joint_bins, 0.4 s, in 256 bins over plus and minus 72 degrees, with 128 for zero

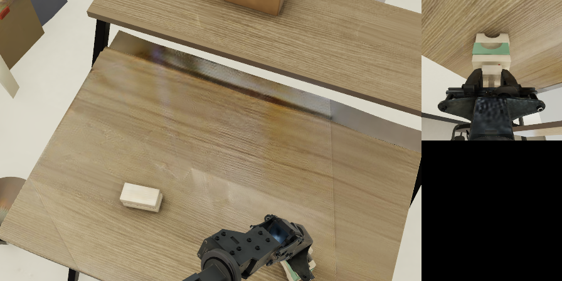R joints -29 -11 45 -5 30 15, 240 -143 101, 35 -29 -89, 64 77 0, 29. Camera 4 -102 847, 42 16 -89, 36 -93 0

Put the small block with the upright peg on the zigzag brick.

128 128 130 128 124 129 202
